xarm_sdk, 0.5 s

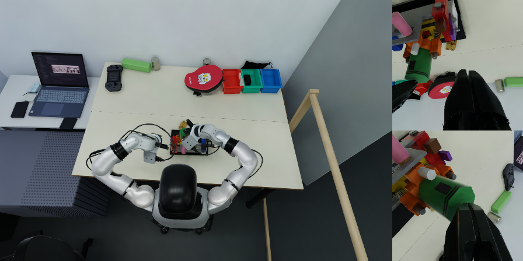R 330 9 214, 33 62 -71, 34 62 70, 0. L 266 114 240, 48 -12 -87, 23 97 0, 0. Camera -155 -40 1126, 48 0 -88, 3 -100 2
right.set_servo_cartesian([329.7, 8.8, 213.9, 135.3, -0.2, 151.4])
right.set_gripper_position(0)
left.set_servo_cartesian([266.0, 114.0, 240.0, -179.9, 29.5, 166.5])
left.set_gripper_position(0)

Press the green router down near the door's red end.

right.set_servo_cartesian([328.5, 9.1, 200.1, 136.1, -0.4, 151.7])
left.set_servo_cartesian([266.0, 114.0, 240.1, -180.0, 29.6, 166.4])
